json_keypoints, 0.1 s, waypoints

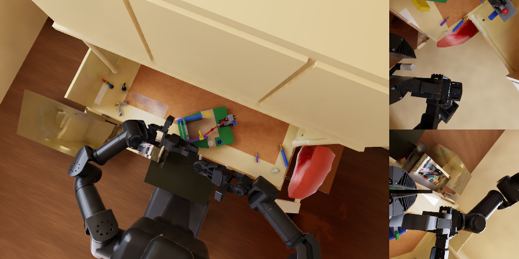R 357 9 186, -2 93 -38, 79 25 56, 6. L 413 39 189, -3 -100 -1, -58 1 81, 30. Camera 413 46 1126, 11 4 -99, 38 -93 0
{"right": {"points": [359.1, -101.6, 231.6, 346.2, 6.2, 178.9, 367.2, 12.7, 193.8]}, "left": {"points": [415.8, 158.6, 190.1, 398.1, 38.9, 209.8, 427.3, 38.4, 169.2]}}

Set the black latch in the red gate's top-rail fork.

{"right": {"points": [358.6, -101.4, 233.6, 349.1, 6.8, 181.6, 365.0, 11.7, 192.7]}, "left": {"points": [415.5, 153.9, 190.8, 398.8, 33.9, 210.3, 428.6, 33.9, 168.8]}}
